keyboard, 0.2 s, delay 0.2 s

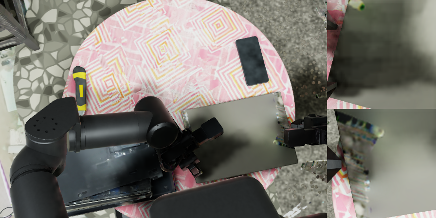R 415 1116 157, -22 94 27, -7 -29 96, 0. L 80 1114 50, 24 96 -15, 49 -25 -83, 77. Camera 1139, 0 98 18, 100 0 0

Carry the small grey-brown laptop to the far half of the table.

R> a8 r2 s1 L> d5 r1 w1 l1
